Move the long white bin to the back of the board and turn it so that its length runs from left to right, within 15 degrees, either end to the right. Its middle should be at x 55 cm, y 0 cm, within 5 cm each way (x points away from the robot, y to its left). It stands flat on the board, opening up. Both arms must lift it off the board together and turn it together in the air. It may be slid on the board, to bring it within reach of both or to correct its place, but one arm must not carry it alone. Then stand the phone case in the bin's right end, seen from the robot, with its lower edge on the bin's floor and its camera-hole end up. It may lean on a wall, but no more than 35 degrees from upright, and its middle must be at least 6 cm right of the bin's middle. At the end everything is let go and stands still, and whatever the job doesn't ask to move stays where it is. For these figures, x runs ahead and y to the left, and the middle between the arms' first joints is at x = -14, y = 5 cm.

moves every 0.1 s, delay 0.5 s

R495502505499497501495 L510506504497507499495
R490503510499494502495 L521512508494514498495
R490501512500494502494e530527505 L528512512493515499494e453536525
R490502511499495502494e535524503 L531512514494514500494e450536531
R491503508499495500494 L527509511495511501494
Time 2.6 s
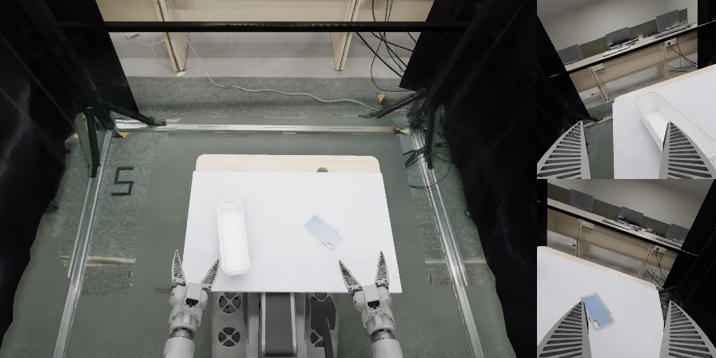C561 R575775331498536593595470514119e540740174 L447777331501537593595530487119e459741169

R490501510499494500494 L521508509494512500494
R489503511498493501494 L521509508492515499494
R489502512498493501494e523525517 L518507508491516500494
R488502512498494501494e523523518 L516504508491516500494
R488503512498493500494 L513503507492516500494
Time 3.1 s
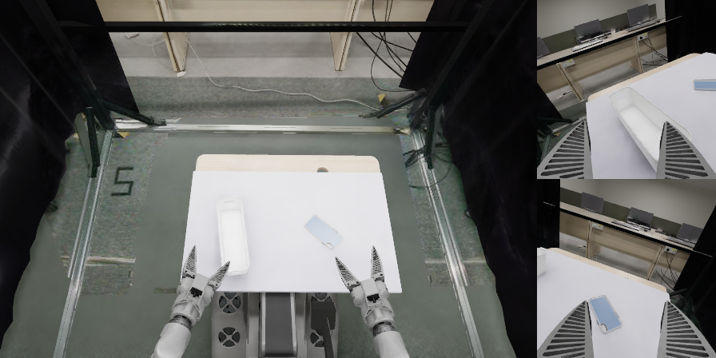C561 R570777335489537592594473523108e549749178 L459785335522548585589525463107e443754181

R488503512498493500494 L511503506492516501494
R489502511498493500494 L509504505491516502494e444484557
R489502511498493500494 L507503505490516503494e445474557
R489502511498494500494 L502505504490515506494
R489502511497494500494 L504503503491515506494
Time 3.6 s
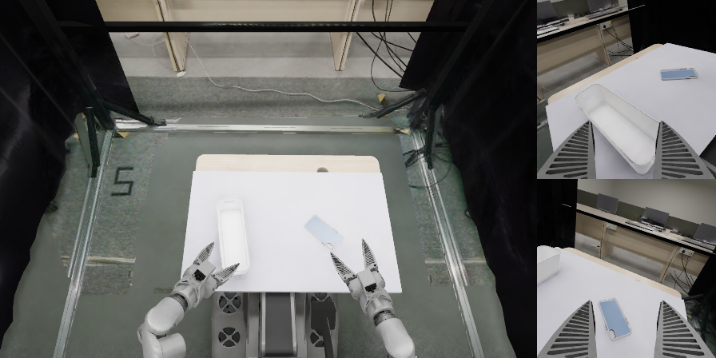C561 R564779340477541588590475535096e559760186 L469790336544561566575515436094e422762205

R489502511497493500494 L504502503491514506494
R489502512497493499494 L503501503491513507494e471455555
R489502511497494499494 L500500503492511509494e476452553
R488502511497494500494 L495500506494510511494
R488503511497494500494 L497497506495508509494
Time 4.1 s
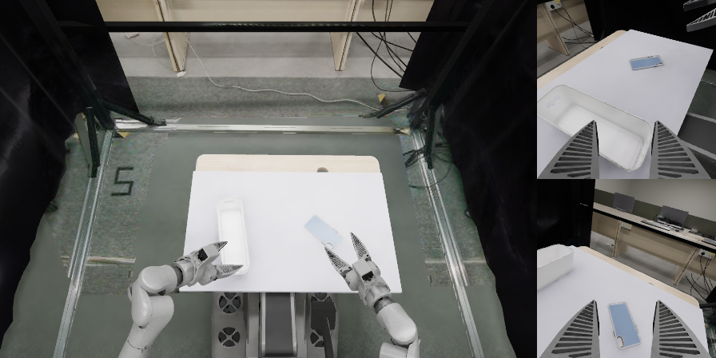C561 R559781345467545583586477546084e568769198 L475793336557573538553503415082e400753233

R487502510496493500494 L498495506496507508494
R487502510496493500494 L499495505497506508494e496463534
R488502511496494500494 L498493506499504508494e498464531
R487503510496494500494 L495493510500503508494
R487502510496494500494 L498494507499504508494
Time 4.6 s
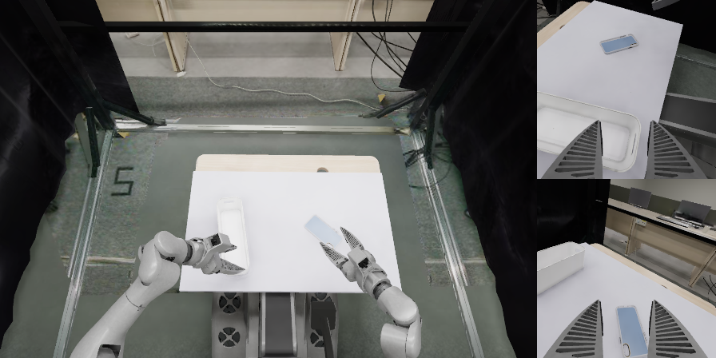C561 R553783351459550576580480556072e578775213 L478796334552585513533494406069e391735258

R488502510495494500494 L499493507500503507494
R489502511495494500494 L500491508501502506494
R489502511496495500494 L501494503500502506494e503468520
R488502510496495501494e519493529 L501494503500502506494e503450522
R488502509495495501494e520491529 L496490513503501508494
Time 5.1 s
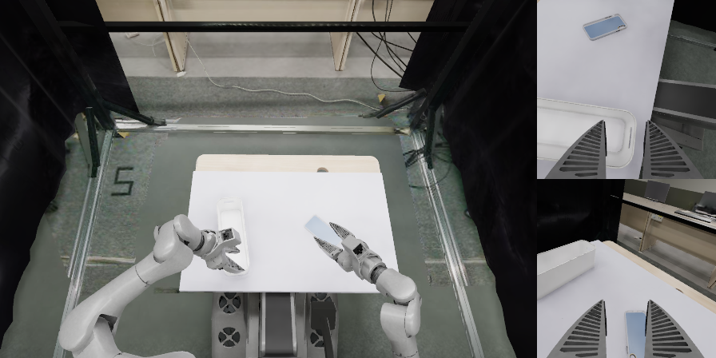C561 R547784355451555567573484566060e587777228 L479798332540592501524490404057e391720274

R493503511495496499494 L496485519505501508500
R491502511495496500494 L498484518505501507500
R490501510495496500494 L500487514504502507500
R490501509495496500494 L501490511503502508500
R490501510495496501494e512488526 L502491509502502508500
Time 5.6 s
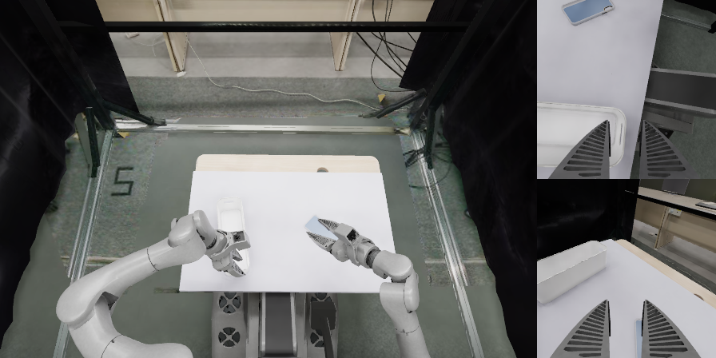C561 R541786360444560557566492574048e593775243 L479800328529595494521487403044e395705286

R490502510495496501494e513487525 L503490510503502508500
R495502511496497499495 L503494505502502509500
R493501510496497499500 L502494506503503511500
R491501509495496500500 L502495505502503512500
R491501509495496500500 L502495504502503512500
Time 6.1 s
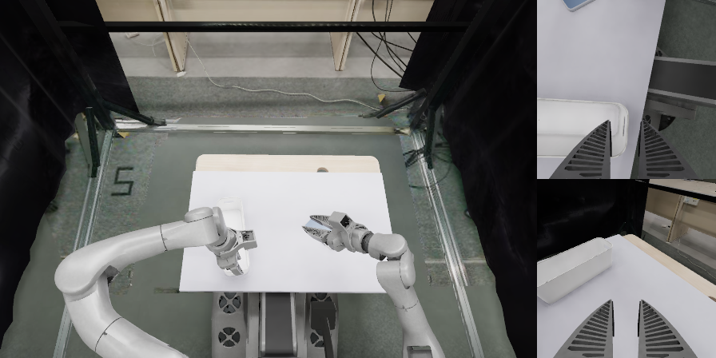C561 R534788364439564546560500580036e598771257 L478798329515599494519491402043e405685297

R491500510496497500500 L502496503503502512500
R494498507e508489514 L502496503502502508500e537475505
R495499505498498500500e510488512 L502497503502502508500e540478503
R498502507498498499500 L503496501503501509500
R496499507498498500500 L503497502503502510500
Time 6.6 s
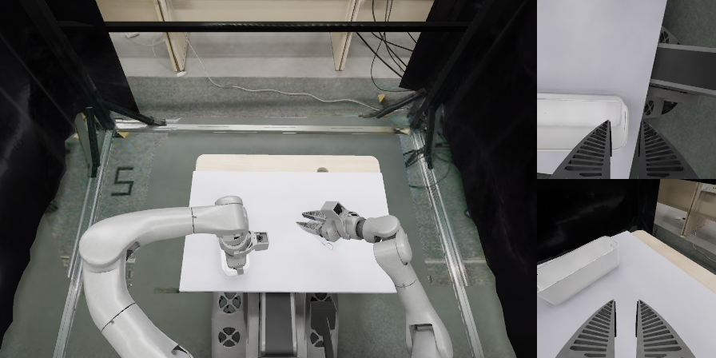C561 R530790368437568537555506583031e601765268 L479797328496600494518495402043e423670306

R496498503 L502498502501502506500
R496498502 L500499501501501505500e532483494
R494500501499498500500e505492508 L499500499501500506500e538479491
R493501502498498500500e506490510 L505496503502502506500
R499499507499499499500 L503498501502502506500
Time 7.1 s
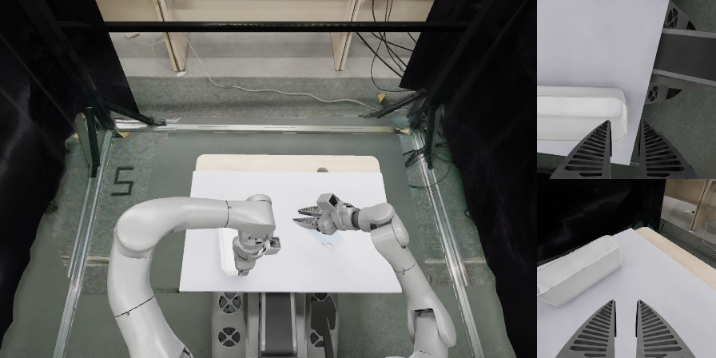C561 R527791371436570531552510585031e602761276 L479796327480598497516501401043e443660309

R498499505 L500499498501501506500e537490490
R497499503 L500499500501500504500e532488487
R497499500 L504498503
R498499499e502496503 L502499502
Re503496503
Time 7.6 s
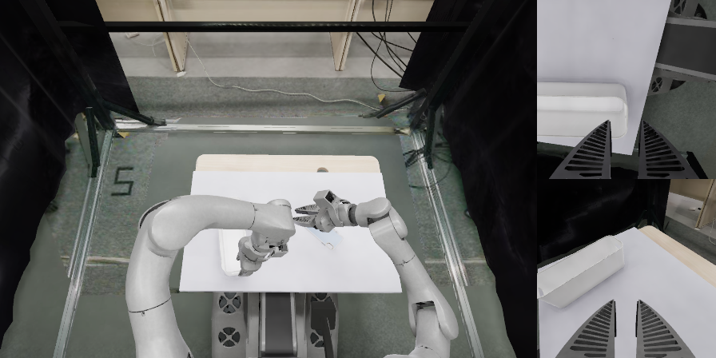C561 R525791372436571528551512585031e603758279 L479796327470595499515504401043e459655307

hold
hold
hold
hold
hold
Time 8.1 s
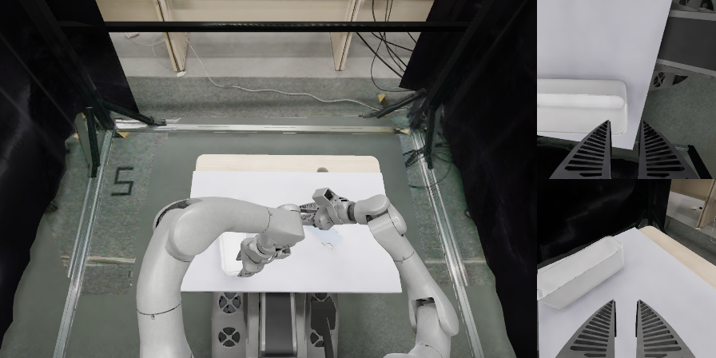C561 R525791373435571528550512586031e603757281 L479796327466594500514505401043e468653305

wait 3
L498514499
L496529498
L496532497
L494529497e514512503
L492529498e513511503
Re504495503 L497518500500501500490
Re505494503 L498511500500501500490
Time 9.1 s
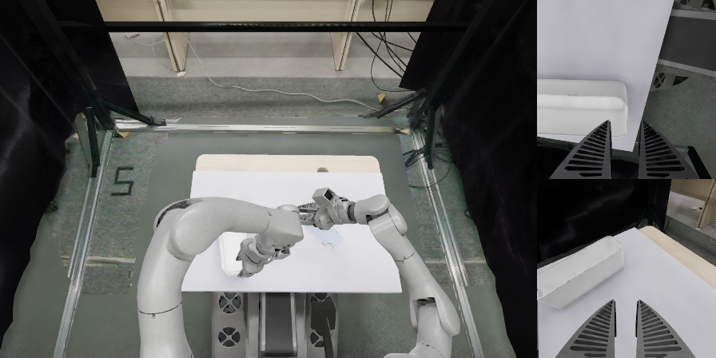C561 R525791373435571528550512586031e604756281 L478801327466594500515505401043e469655306

R503500502 L499505502500501500464
L499502501500501500468
L499501500500500500490
hold
hold
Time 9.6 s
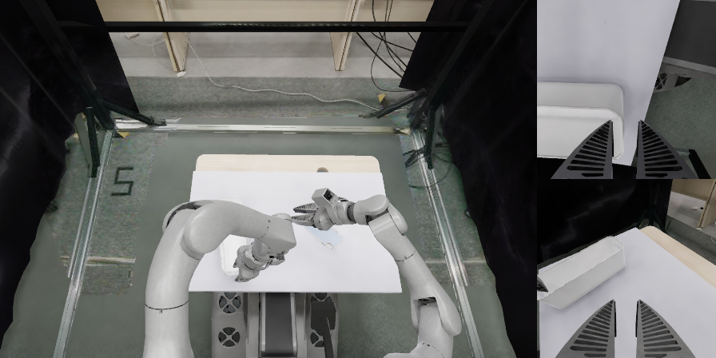C561 R525791373435571528550512586031e604756281 L475812326467594499515504401032e472660308

hold
R488503509497497498500 L501499499500502500496
R476507517496494497500 L503498498499503500496
R483496520499496498500 L503498498e507496495
R485495519499495497500 L506498496499505500496e511494494
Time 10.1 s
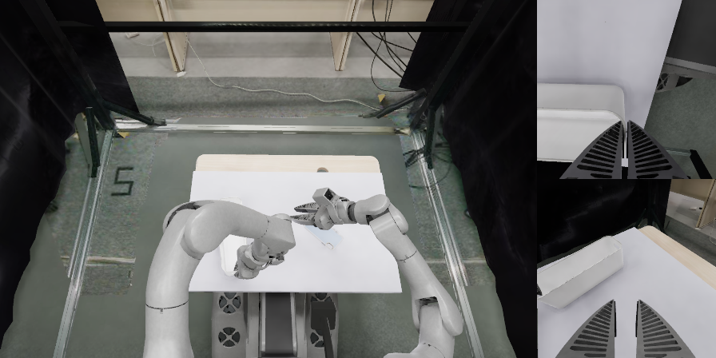C561 R525791373435571528550512586031e604755282 L475813326467594500515505401005e472661308

R481502518497492494500 L511498494499510500496
R480498521498491492500 L515499492499512500496
R482494521499491491500 L515500492499512500496
R483494519500490490500e473461534 L514500492499512500496
R484494517501491491500e473462529 L513500493500511500496
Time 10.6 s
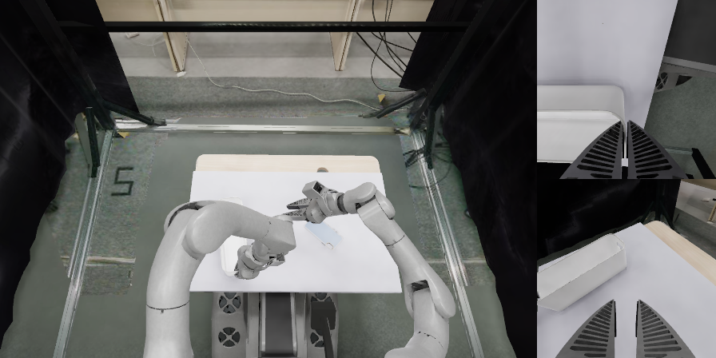C561 R517796377437576517544516589031e598748293 L476812326466594501510504401005e474660307

R489489515502495495500 L508500495500507500496
R490492510501495494500 L508500497500506499496
R491500506501493492500 L509500497500507499496
R489497508502493493500 L508500496500507500496
R492497505501496496500e488481508 L506501497500504500496
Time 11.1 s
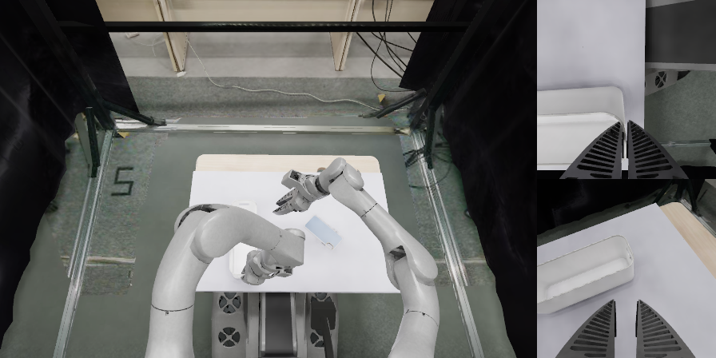C561 R510799384450586504531513594031e586735308 L482812323467594506490503401005e478659305

R494498504501497496500e491482507 L504501498500502500496
R496495509503497496500 L503501499500502500496
R493496505502496496500 L504501499501502499496
R495500503501496495500 L504501498501502499496
R495500503501496495500 L503501498
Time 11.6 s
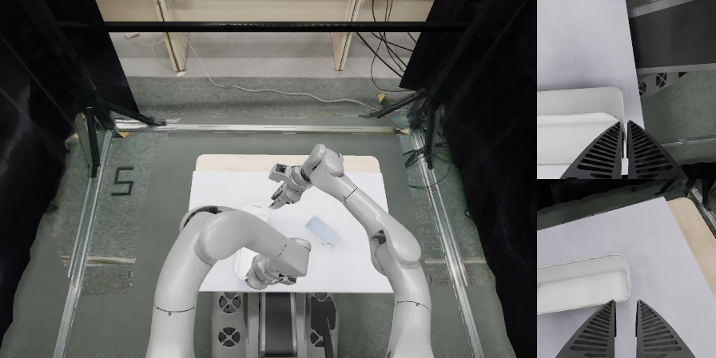C561 R505800386459591500523510597031e576726314 L485812321468594510480503402005e480658304

R495499503501497496500e488487503 L503501499500502500496
R496498502e496489503 L503500499
R497494505 L502500499
R498498501
hold
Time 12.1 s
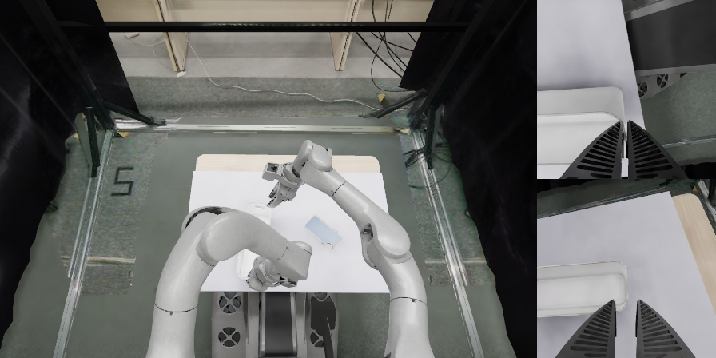C561 R504800389467594500518506598031e570720316 L486812321468594511478504403005e481658304

hold
R491512501500499500495 L501500499500500500507
R484525502500498500495
R485525500
R489524499500499500494
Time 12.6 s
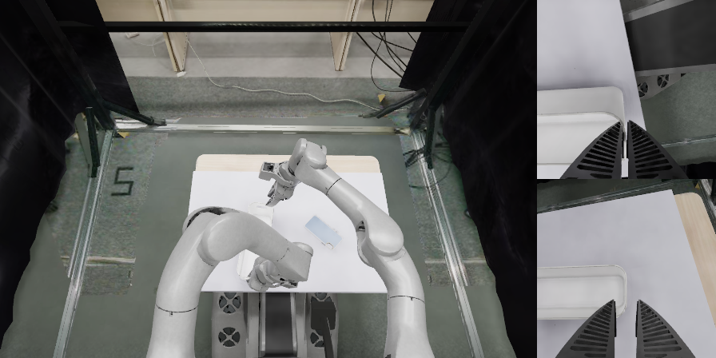C561 R504799389469595500517505598031e565718316 L487812321468594512476504403005e481658303

R491525499500499500495
R494520498500499499494
R496512498500499499494
R499505499500500500494e501500500
R501503498500500500494e506500501
R501498502501500500495
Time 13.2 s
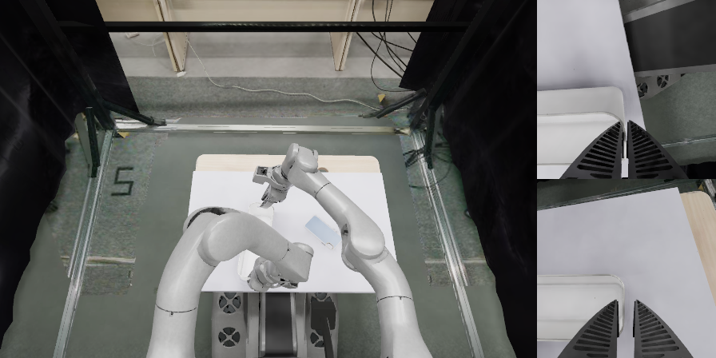C561 R497810390468595500515505599020e557721314 L487812321468594512476504403005e481658303

R502501500500501500495
R502502500499501500495
R502501500500501500495e497499500
hold
R502502500e499498500
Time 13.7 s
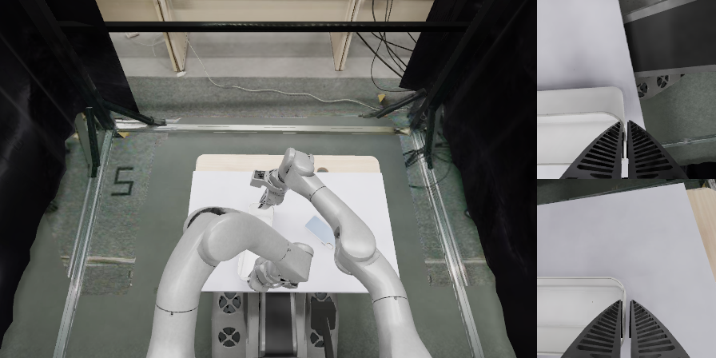C561 R496813390468595500514505599009e554723313 L487812321468594512476504403005e481658303

R501494501500500499507e499493502 L500494501500499500500
R501486501e504489504 L500488500500497500500
R500478503 L499482502501496500500
R500476502 L498479502501496500500
R503479502500501500500 L497481502500497500500
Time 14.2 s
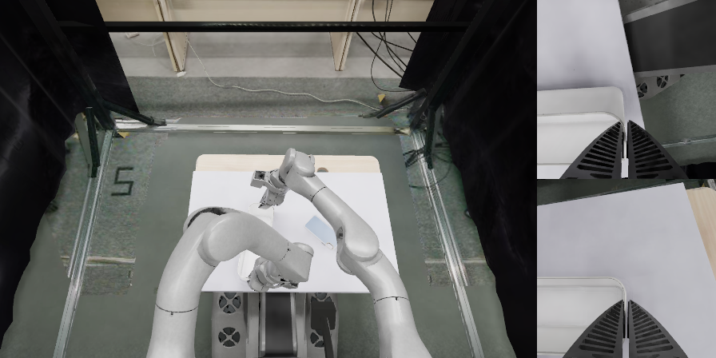C561 R496813390468595500515505599005e555723313 L487812321469594512477504403005e481657303

R504482503500502500500 L496483503500497501500
R509487506500505501500 L495488508500502501500
R513490509500508501500 L494492512500506500500
R520494512500511500500 L493495517500510500500
R523496514500512500500e517494503 L493498520500512500500e494494498
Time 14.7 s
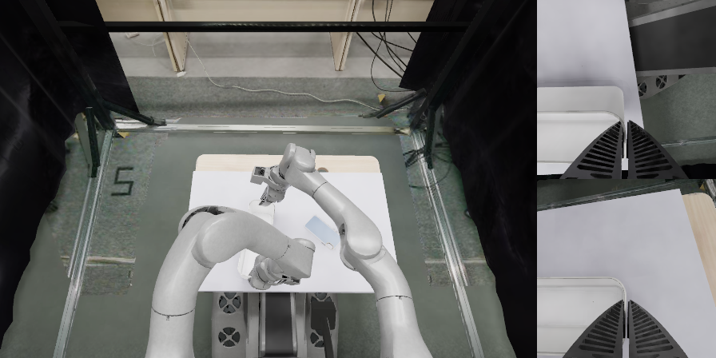C561 R497805390469595500515505599005e558719315 L488805321469594510482505402005e479653301

R528497515500515500500e521495503 L493499525500514500500e493494498
R533495518501517500500 L495498531501516500500
R521497510500511500500 L496499519500510500500
R522499507500511500500 L496500519500510500500
R528499511500515501500 L493500529500515500500
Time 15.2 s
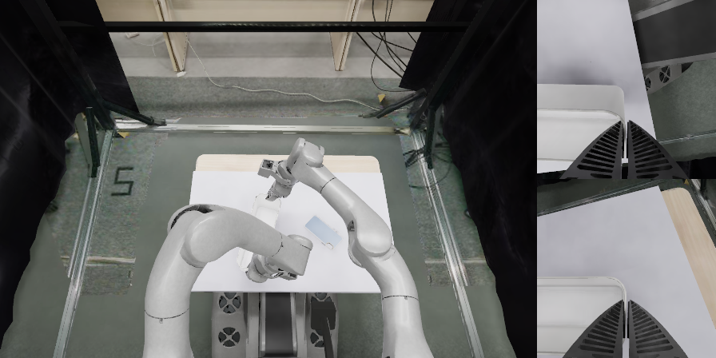C561 R505803394469595504529506595005e563717316 L485802328470594514470504405005e475650300

R522500506499511501500 L496499519499511500500
R520500505499511500500 L498499519499510500500
R525498509500515500500 L496499530500514500500e487501504
R520499506500511500500 L497499522500510500500e488501504
R520501503500511500500 L499500521499510499500
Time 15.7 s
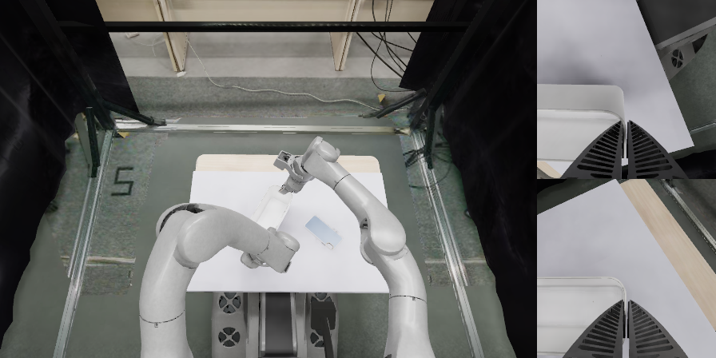C561 R519801402471595513553504585005e569716317 L483802343474594522446505416005e472648300

R524499506500514500500 L498501531500514500500
R521501503499511500500 L499500524500510500500
R519501503500511500500 L499499524500510500500
R523499505500514500500 L499499532500514500500
R520501502499512500500 L500500526499511500500
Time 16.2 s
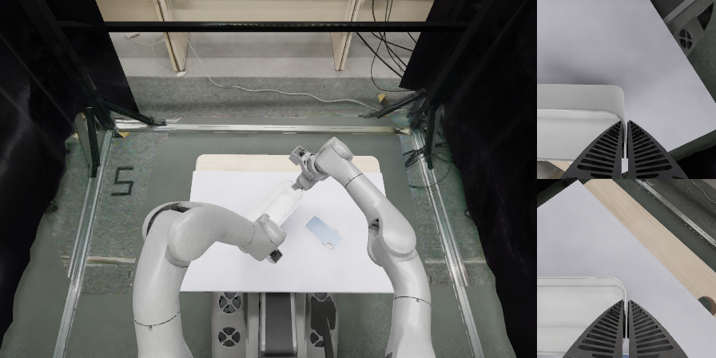C561 R529801406474595519569505572005e573717317 L482801355479594527430505429005e468648301

R519501501499512500500 L501500526499511500500e489509508
R521501502500513500500e512496500 L501501532500513500500e487511510
R520497503500511500500 L503501530500511499500
R519496504500511500500 L504500530500511499500
R518496504501513500500 L504500534500513500500
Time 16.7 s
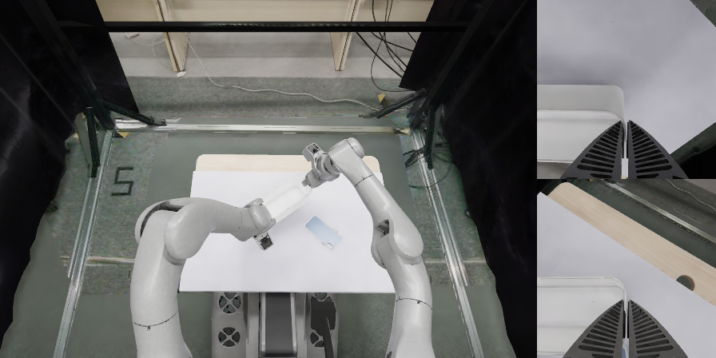C561 R539801408479595524584505555005e575719316 L482801369486594531416505446005e465650303

R517497503501512500500 L504501530500512500500
R516501501500511500500 L505503529500512499500e494518511
R516501501499512500500 L506503532500513499500e494523513
R514501500499511500500 L505503528499510500500
R512504501500510499500e509506497 L505506528499510500500
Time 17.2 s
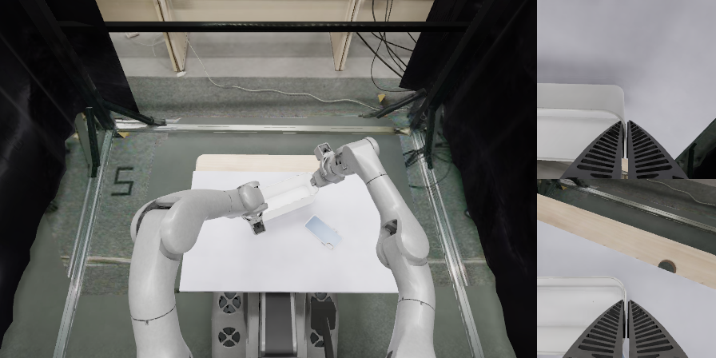C561 R548801410485595528594505534005e578719316 L483801385492594533406504466005e462655307

R512506502500511499500e513508496 L506508530500512500500
R511499505502508500500 L506507520500508499500
R508502504502505500500 L505510514500506500500
R507508502501505500500 L504512515500506501500
R505507502501504500500 L503511512500505500500
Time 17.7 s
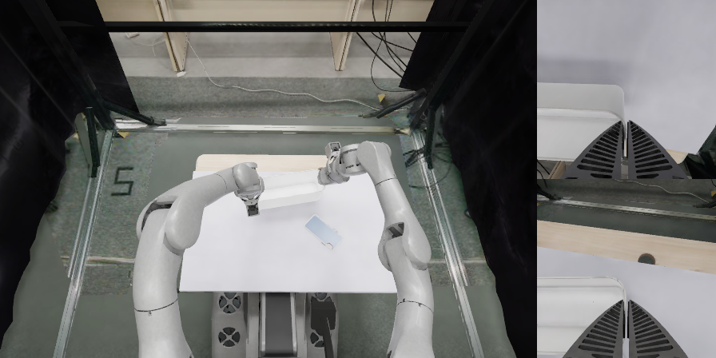C561 R555803410491595529599505513006e579721315 L486801401499594533401504486005e462665312

R503507502501502500500 L501512507500503500500
R502507502501501500500e508499499 L500512505
R502507502501501500500e509498499 L500511504500502501500
R503500505 L500508504
R500498504 L499505502e497507502
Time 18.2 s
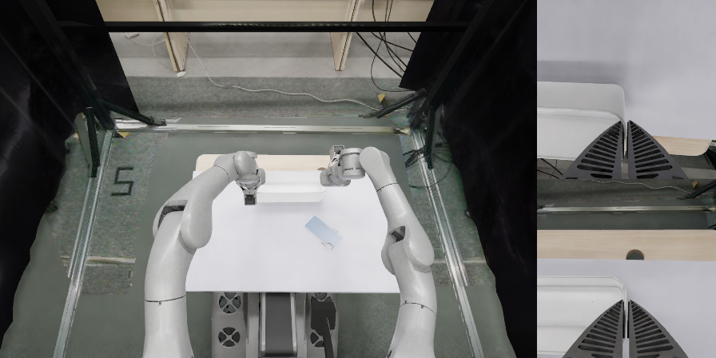C561 R559806411495595531600505501005e582725313 L489805410504594534400505499005e466676316

R500499503 L498505501
R499501502 L497506500
R499502502 L497506500
R500503502e505496500 L498506501
R500503502e505496500 L498506501
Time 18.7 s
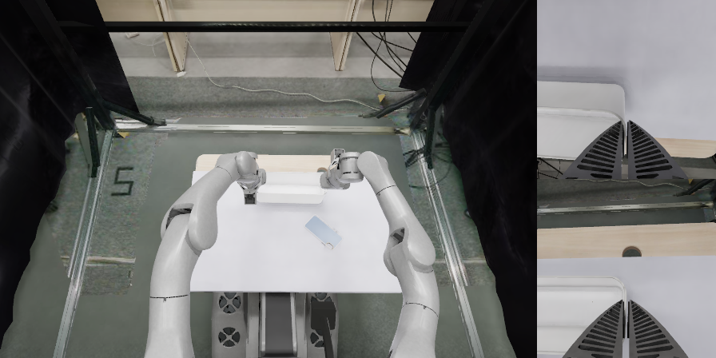C561 R560810411496595531600505499005e584726312 L490809411505594534400504501005e468681317

R501498504 L499504502
R500498502 L499502501
R500498502 L499502500
R500498502 L499502500
R501498502 L498501500
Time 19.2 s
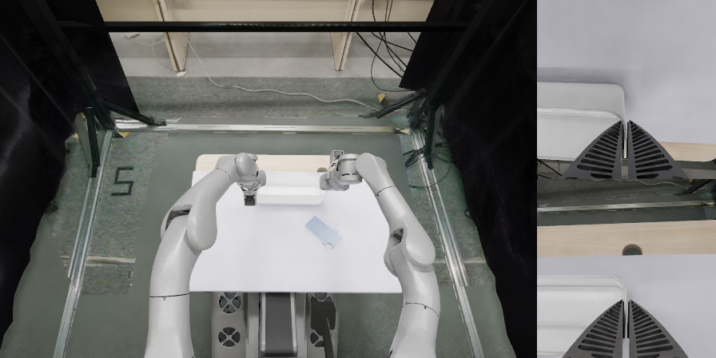C561 R559813411496595531600505499005e585726312 L490812411505594533400505501005e467683317

R501498501 L498501500
R500498501 L499502500
R500498501 L499501500
R500498501 L498501500
L498501500
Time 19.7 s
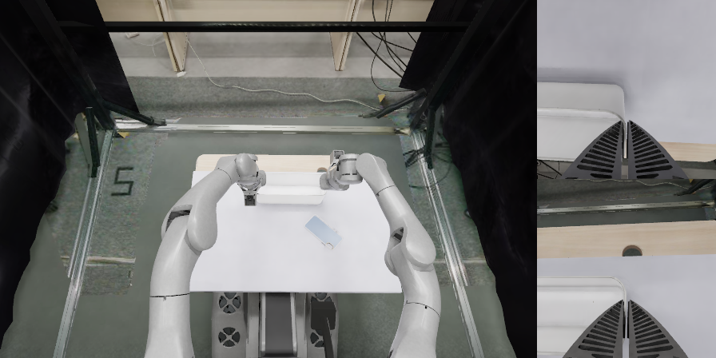C561 R559813411495595531600505499005e585725312 L490812411505594533400505501005e467684317

hold
hold
hold
R500500500499500500526 L499501500500500500526
R500500500499500500526 L499501500500500500526
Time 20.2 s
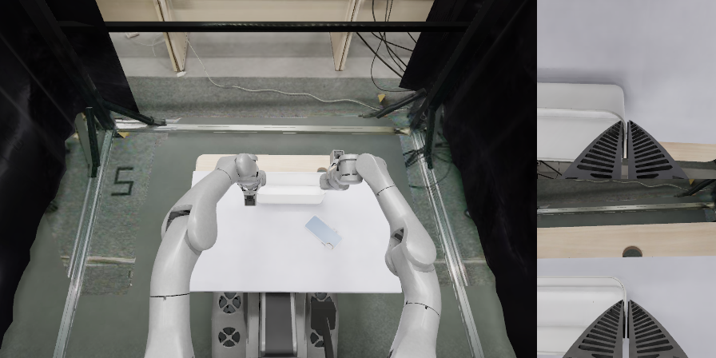C561 R559813411496595532600505499005e585725312 L490812411505594533400505501005e467684317

R499499501500500500515 L498501500500500500515
hold
hold
hold
hold
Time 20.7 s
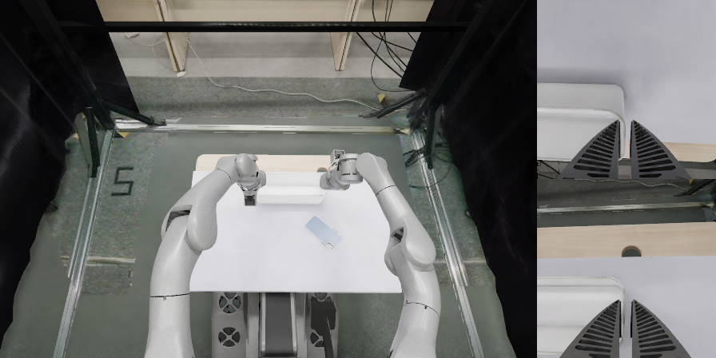C561 R559812412496595531600505499027e585725312 L490812411505594533400505501027e467684317

R499489499 L500492498
R499477498 L500485495
R500461495 L498473493
R502451493 L498465491
R505473484501492501531 L496462494501500498500
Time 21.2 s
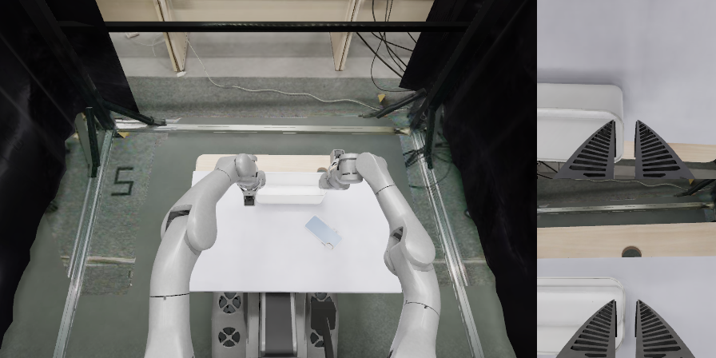C561 R560812411496595531600504499029e585725313 L489812411505594533400505501029e467683317

R506498475502484502531e545496484 L495464497501500496500
R511513467501482501540e549499478 L493469498500499494500
R514509469502483500537 L492474496500500494500e473482493
R509506480501490500524 L494484497500500497500e480489496
R507510477500491500508 L495488496500499496500
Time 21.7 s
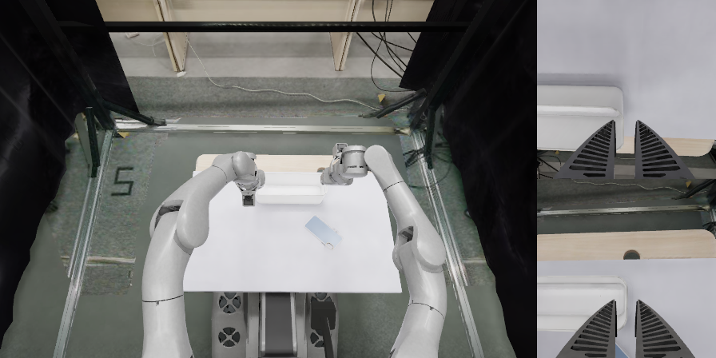C561 R559797408494595532600505504044e592722311 L488801406506594533400505502029e462672315

R506511472502486500500e529499479 L494488495500500496500
R507512473501488500500e527495480 L494488497500500496500
R508508476501490499500 L494490497500500496500
R506508475503488499500 L494492495500500495500
R506513471502489499500 L494493495500500496500
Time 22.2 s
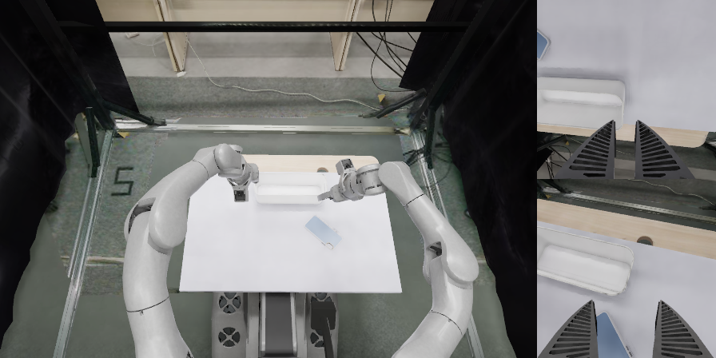C561 R562802394484594531595506530093e610722302 L486791405513594533401514501029e452663312

R506514469501489499500 L496495498
R506514469501489499500 L499497500
R505514469500490499500
R504509480500493499500e512493486
R503507485500494499500e509493489
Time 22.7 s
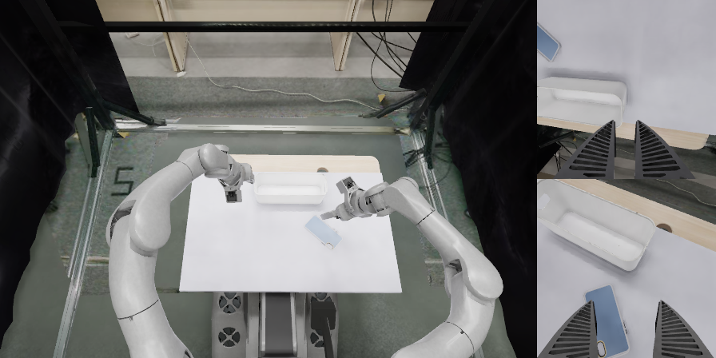C561 R564808380479593529586504551093e621722292 L483787403520592533402521501029e446660310

R502500492502494500500
R501503488501495500500
R502504488501496499500
R501504490500497499500
R501504492500497500500
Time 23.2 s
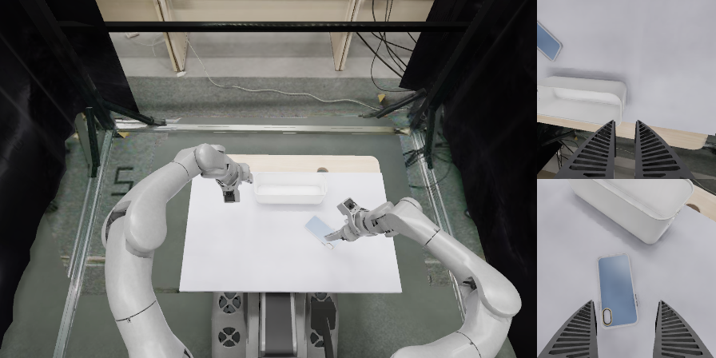C561 R566814367477594526577502564093e628722283 L483786403521592533402522501029e444660309

R501504494
R501503494500498500500
R501503495
R500502495500498500500
R500502495
